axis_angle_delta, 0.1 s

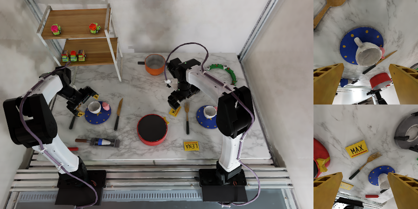R 343 -149 109, 5 -10 -99, 64 -76 11, 89. L 334 318 82, 10 -31 -94, 72 -63 29, 88. Camera -109 -6 850, 50 -1 -86, -1 -100 1

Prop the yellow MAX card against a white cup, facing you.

right position: -0.4 1.5 -1.3; rotation: -0.38 0.58 0.72 13.7; gripper: 9.0
left position: 0.3 0.0 1.2; rotation: 0.19 -0.98 0.06 1.6; gripper: 8.9
